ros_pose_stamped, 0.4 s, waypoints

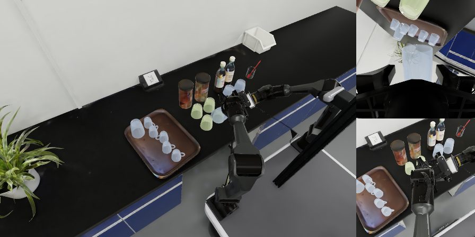R 323 31 205, 26 91 -33, -90 10 -43, 84. L 301 70 247, 40 -40 -83, 89 -4 45, 59. Camera -121 618 1002, 53 -33 -78, -53 -85 0
right_pose: {position: {x: 0.3229, y: 0.0310, z: 0.2048}, orientation: {x: -0.629, y: 0.519, z: 0.232, w: 0.531}}
right_gripper: {position: 0.0845}
left_pose: {position: {x: 0.3013, y: 0.0697, z: 0.2468}, orientation: {x: 0.723, y: 0.626, z: 0.021, w: 0.293}}
left_gripper: {position: 0.0588}

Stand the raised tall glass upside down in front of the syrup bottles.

right_pose: {position: {x: 0.3214, y: 0.0738, z: 0.2069}, orientation: {x: -0.651, y: 0.483, z: 0.248, w: 0.531}}
right_gripper: {position: 0.0813}
left_pose: {position: {x: 0.3016, y: 0.0699, z: 0.2472}, orientation: {x: 0.723, y: 0.626, z: 0.020, w: 0.292}}
left_gripper: {position: 0.0180}
